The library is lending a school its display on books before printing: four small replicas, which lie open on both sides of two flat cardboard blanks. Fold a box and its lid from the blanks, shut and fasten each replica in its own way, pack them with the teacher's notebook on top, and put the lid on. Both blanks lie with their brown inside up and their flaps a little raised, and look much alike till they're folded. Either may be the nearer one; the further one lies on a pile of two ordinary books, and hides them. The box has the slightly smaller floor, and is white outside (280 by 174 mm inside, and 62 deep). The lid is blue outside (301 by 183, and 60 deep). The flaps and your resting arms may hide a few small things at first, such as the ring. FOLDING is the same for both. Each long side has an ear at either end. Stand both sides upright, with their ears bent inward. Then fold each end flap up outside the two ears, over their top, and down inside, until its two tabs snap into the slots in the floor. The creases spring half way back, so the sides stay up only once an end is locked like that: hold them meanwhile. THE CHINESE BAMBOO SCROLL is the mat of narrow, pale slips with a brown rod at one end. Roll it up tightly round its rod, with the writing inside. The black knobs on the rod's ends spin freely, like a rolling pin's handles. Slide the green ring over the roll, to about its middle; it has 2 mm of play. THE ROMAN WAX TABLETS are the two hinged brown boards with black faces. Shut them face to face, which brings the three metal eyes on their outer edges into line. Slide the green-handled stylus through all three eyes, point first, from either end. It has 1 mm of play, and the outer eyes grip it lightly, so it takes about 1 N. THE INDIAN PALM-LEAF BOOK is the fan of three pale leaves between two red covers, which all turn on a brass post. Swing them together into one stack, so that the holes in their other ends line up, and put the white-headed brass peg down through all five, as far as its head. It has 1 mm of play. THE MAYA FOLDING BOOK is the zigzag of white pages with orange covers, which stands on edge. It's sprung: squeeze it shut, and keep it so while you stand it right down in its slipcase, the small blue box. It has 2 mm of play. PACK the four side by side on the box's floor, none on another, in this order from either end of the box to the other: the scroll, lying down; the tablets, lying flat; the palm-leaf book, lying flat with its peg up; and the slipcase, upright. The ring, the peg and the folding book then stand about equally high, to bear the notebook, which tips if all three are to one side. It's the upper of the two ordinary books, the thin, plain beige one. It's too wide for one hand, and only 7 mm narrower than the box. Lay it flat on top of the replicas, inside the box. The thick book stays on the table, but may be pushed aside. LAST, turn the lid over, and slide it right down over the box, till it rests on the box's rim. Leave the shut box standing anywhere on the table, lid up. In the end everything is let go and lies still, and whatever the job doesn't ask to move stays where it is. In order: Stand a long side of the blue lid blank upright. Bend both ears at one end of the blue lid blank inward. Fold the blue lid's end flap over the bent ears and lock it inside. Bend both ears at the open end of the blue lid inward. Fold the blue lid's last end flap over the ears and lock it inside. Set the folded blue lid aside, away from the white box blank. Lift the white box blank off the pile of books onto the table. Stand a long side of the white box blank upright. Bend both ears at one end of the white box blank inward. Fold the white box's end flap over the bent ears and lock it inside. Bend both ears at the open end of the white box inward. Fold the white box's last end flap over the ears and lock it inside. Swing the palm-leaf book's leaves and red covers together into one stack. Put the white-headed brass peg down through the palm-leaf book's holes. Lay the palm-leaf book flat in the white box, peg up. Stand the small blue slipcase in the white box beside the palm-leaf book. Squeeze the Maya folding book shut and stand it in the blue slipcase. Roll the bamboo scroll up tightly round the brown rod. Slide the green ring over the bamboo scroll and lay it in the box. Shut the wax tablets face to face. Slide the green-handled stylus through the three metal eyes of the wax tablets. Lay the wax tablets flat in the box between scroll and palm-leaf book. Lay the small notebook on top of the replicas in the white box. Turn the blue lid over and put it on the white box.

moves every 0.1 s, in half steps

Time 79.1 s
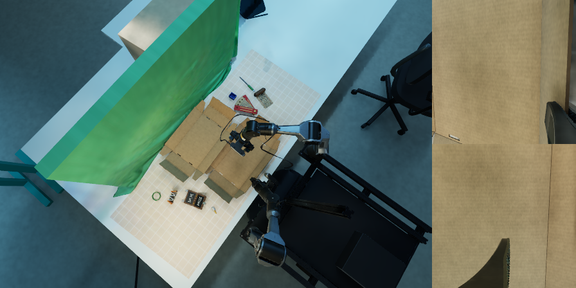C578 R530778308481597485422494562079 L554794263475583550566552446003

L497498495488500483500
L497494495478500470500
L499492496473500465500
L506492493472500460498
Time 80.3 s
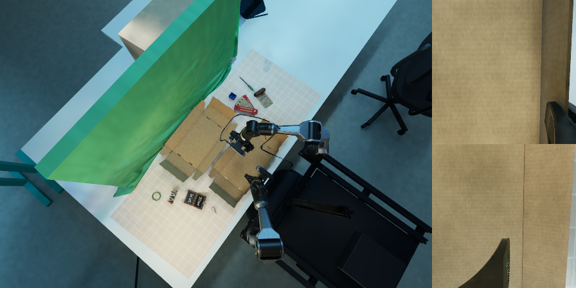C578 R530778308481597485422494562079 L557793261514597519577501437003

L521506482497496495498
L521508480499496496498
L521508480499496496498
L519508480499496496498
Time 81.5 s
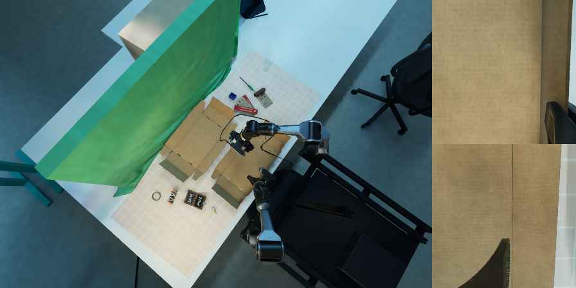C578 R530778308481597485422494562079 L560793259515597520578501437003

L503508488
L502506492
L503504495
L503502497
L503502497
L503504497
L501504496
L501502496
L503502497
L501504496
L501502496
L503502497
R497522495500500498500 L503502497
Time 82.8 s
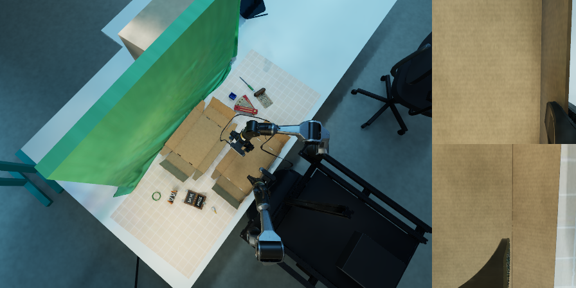C578 R530778308481597485422494562079 L561793259515597520578501437003

R494546492501500496500 L501504496
R492564490500500492500 L501502496
R490574491500502492500 L501502496
R493576494500502492500 L501502496
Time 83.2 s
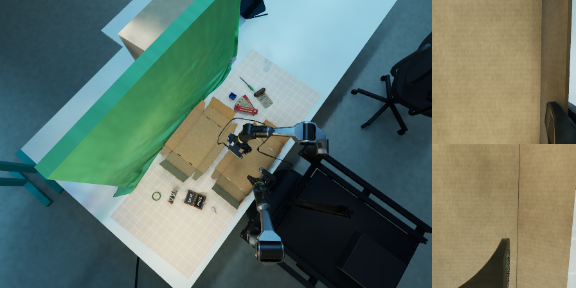C578 R529788307485598484421498561079 L561793259515597520578501438003

R495574497499502494500 L503504497
R498574500499502494500 L503502497
R500576500499502494500 L501502496
R500554498 L501502496
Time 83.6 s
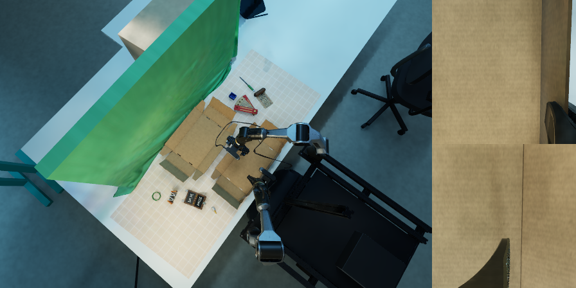C578 R529799306489598484422501562079 L561793259515597520578501438003

R502530499 L501504496
R508510494500500500491 L501502496
R513504491500500500491 L501502496
R515496489500500502488 L501502496
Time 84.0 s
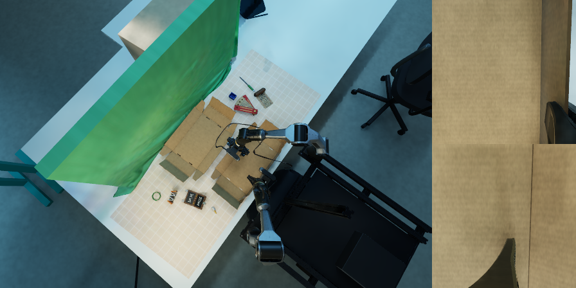C578 R530802306491598484421503562070 L561793259515597520578501438003

R511484490500500502492 L501504496
R508470492501500504487 L501504496
R511466490500500502490 L501502496
R513466487500500502485
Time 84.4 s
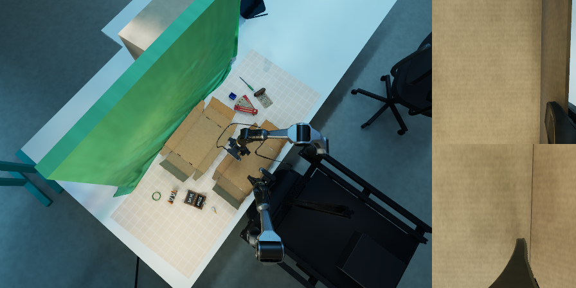C578 R530799305489598484421501562053 L561793259515597520579501438003

R518470486500500500490
R523476483500500498485
R525480481501500496489
R525484481501500496484
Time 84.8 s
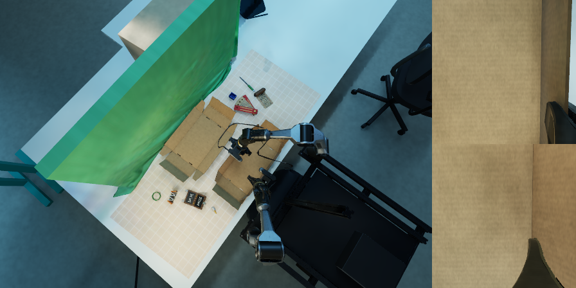C578 R531795304487598484422499562035 L561793259516597520579500438003

R527488484501498496489 L499504498
R528492484499498496485 L499504498
R528496484499498496489 L499504498
R523498489501498496494 L499502498
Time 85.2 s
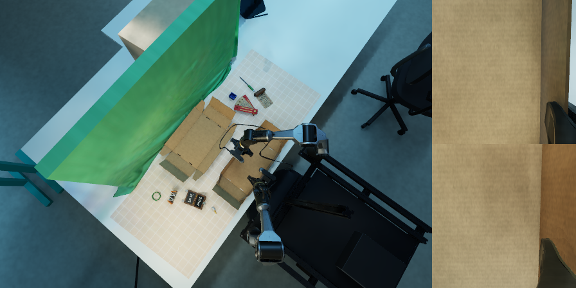C578 R533794302487598484421499562018 L561793259516597520579500438003

R519502490
R514506493 L499504498
R514512495 L499504498
R512516495 L499504498
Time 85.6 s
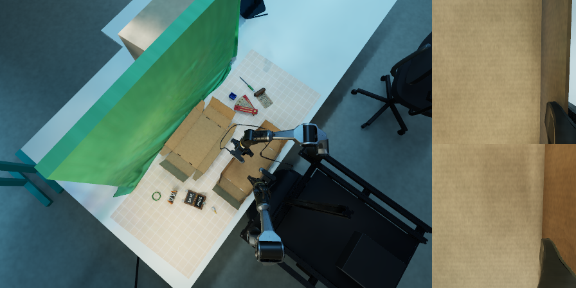C578 R533794302487598484421499562017 L561793259516597520579500438003

R511518496
R511516496 L499504498
R514514495
R508514500499500494490
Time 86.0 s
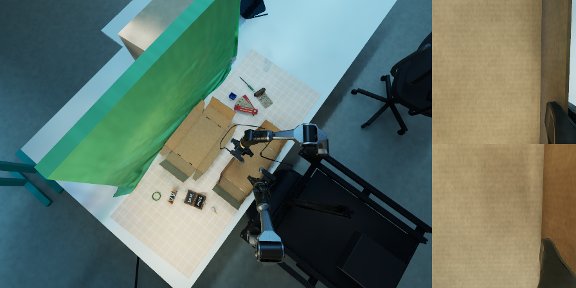C578 R533794302486598484421499562015 L561793259516597520579500438003

R503514503499500494490
R503514505
R505510503499500496495
R508510502499500496495
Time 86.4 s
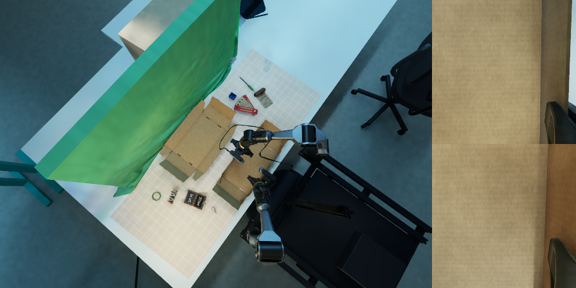C578 R533795301489598483421501562003 L561793259516597520579500439003

R505510503
R501510506
R501510506
R501510506
R501508506
R501508504
R501508504
R501508504
R499508504
R499506504
R499506504
R499506504
R499506504
R499506504
R499506504
R499506504
R500506502
R508512502499500498499
R515518499496500493499
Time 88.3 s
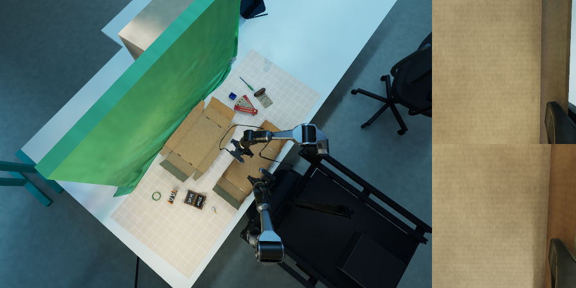C578 R534795301489598483421502561003 L561793259516597520579500439003

R515518499498500493499
R514518501498500493499
R513518499498500493499 L498502500498500500520
R512518501498500493499 L499502498500500500520
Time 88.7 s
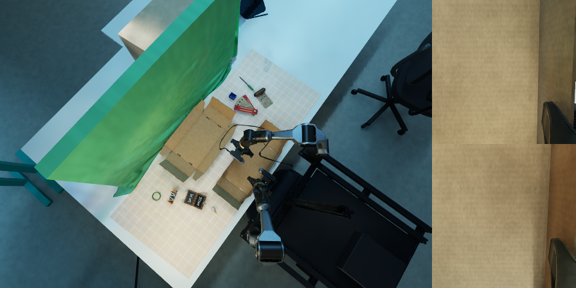C578 R534795301489598483421502561003 L561794257516597518579498439014

R512516501499500494499 L498502500500502502514
R515516499499500494499 L494490517507504504500
R515518499499500494499 L495488519507504504500
R515518499499500494499 L496488518508504502500
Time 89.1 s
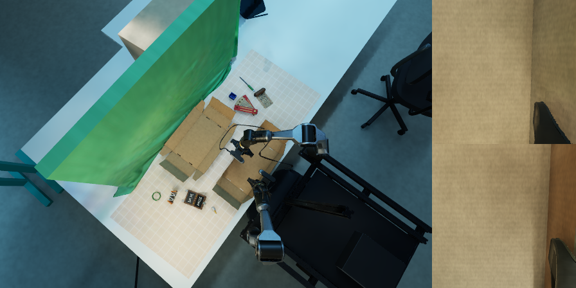C578 R534795301489598483421502561003 L562795255517597515580496440022

R515518499499500494499 L496490518508502502500
R515518499499500494499 L499468498501492502500
R513516499499500494499 L502446476497480505500
R515516499499500494499 L505438460495474505500
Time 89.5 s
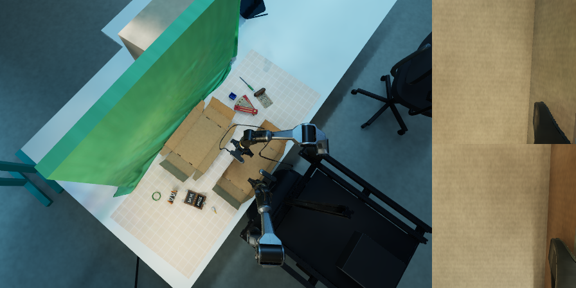C578 R534795301489598483421502561003 L562790255514598517582498443022

R515518499499500494499 L497456436486468505500
R515518499499500494499 L489476417478462505500
R513516499499500494499 L490492432481472504500
R513518499499500494499 L488502421483472504495
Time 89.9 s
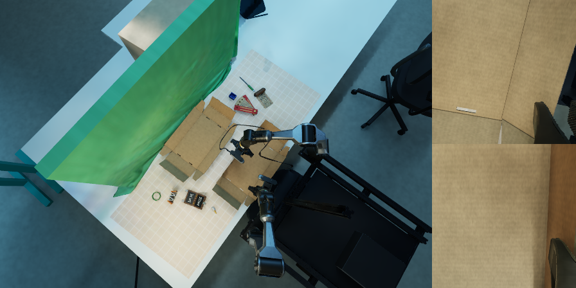C578 R534795301489598483421502561003 L561785246509599512591497459021

R515516499499500494499 L487504410485470505495
R515518499499500494499 L487504417486470505500
R515518499499500494499 L484508414498468501491
R515518499499500494499 L482512411511466498491
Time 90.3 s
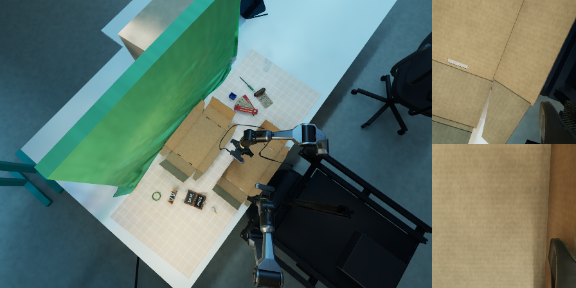C578 R534795301489598482421502561003 L558784235505599511597498475010

R513518499499500494499 L483518424524468495487
R513518499499500494499 L488522446532474493492
R515516499499500494499 L491526467513480497500
R515516499499500494499 L492528475487484501500
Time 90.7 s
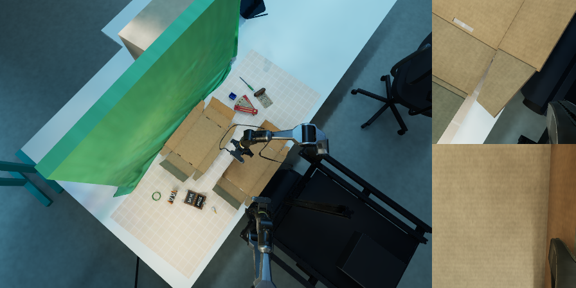C578 R534795301489598482421502561003 L556786227505597525599498488000

R515518499499500494499 L491536479481480504500
R515518499499500494499 L487544478483478504500
R513518499499500494499 L483558486493468502500
R513518499499500494499 L480572491501462502500
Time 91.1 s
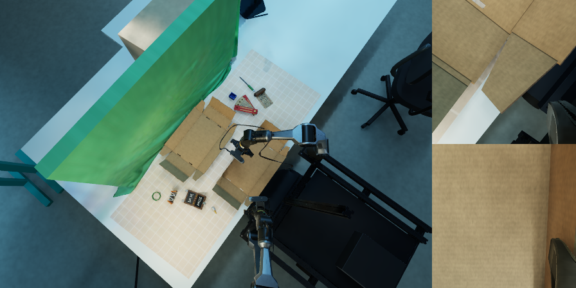C578 R534795301489598482421502561003 L554793225500598518600499502000

R515516499499500494499 L470550505504470501500
R515516499499500494499 L461518517504482501500
R515516499499500494499 L459494527
R515518499499500494499 L463484532
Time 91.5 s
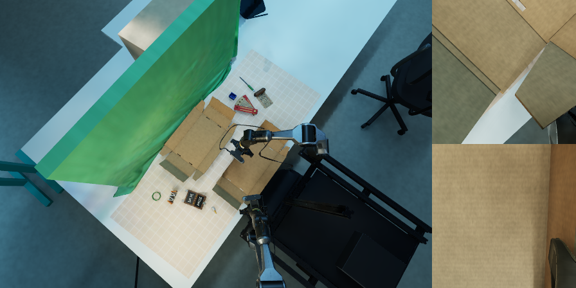C578 R534795301489598482421502561003 L548796228497598520599501513000

R515518499499500494499 L470478540
R515516499499500494499 L474476541
R513516499499500494499 L478474540
R513516499499500494499 L478474540
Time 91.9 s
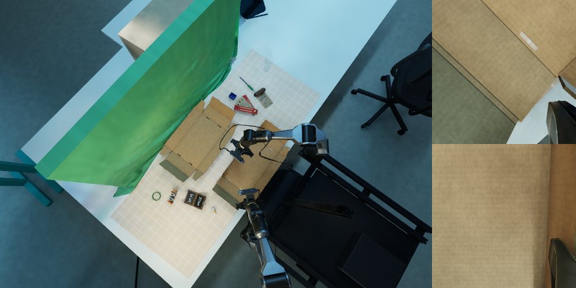C578 R534795301489598482421502561003 L542791236496598521599501512000

R515518499499500494499 L467464533
R515518499499500494499 L457456525495500497500
R513518499499500494499 L453454517493502496500
R515516499499500494499 L447470524495502497500
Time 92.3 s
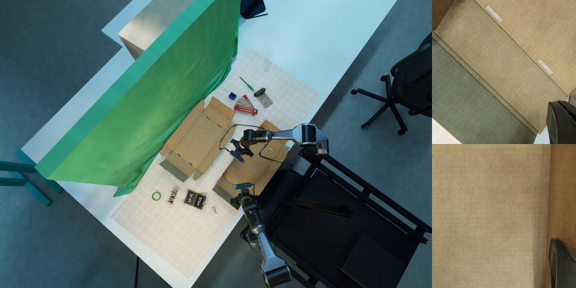C578 R534795301489598482421502561003 L534784243496598521599502513000

R515518499499500494499 L443488532495502495500
R515518499499500494499 L439500541497500495500
R513516499499500494499 L458504531497500495500
R515516499499500494499 L455504532
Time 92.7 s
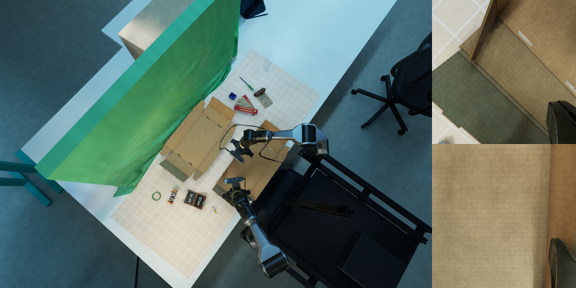C578 R534795301489598482421502561003 L524782249496598519599501513000

R515518499499500494499 L448504537
R513518499499500494499 L440502543
R513516499499500494499 L458504531
R515516499499500494499 L458504531497502495500
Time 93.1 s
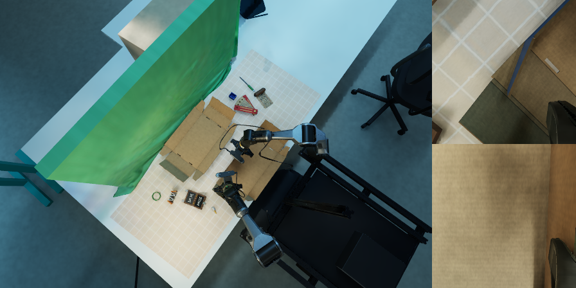C578 R534795301489598482421502561003 L515782256496598520599502513000

R515518499499500494499 L450506535497500495500
R515518499499500494499 L440504543498500493500
R513518499499500494499 L458504531499500494500
R513518499499500494499 L473532520
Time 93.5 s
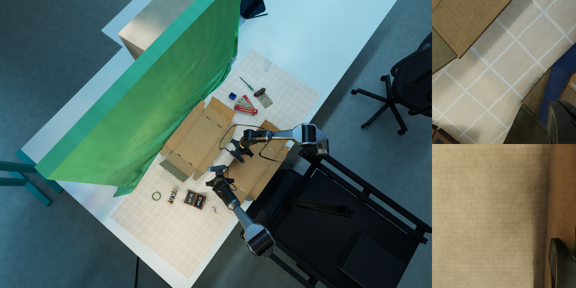C578 R534795301489598482421502561003 L505782263496598520599501513000

R515518499499500494499 L483560512
R515518499499500494499 L484578515
R513518499499500494499 L507558496
R515516499499500494499 L535534473
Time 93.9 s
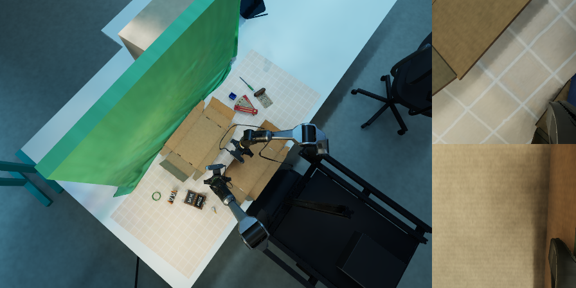C578 R534795301489598482421502561003 L503792264498598518599500512000

R515516499499500494499 L558516463
R513518499499500494499 L568504465
R513518499499500494499 L576500481
R515518499499500494499 L580502490
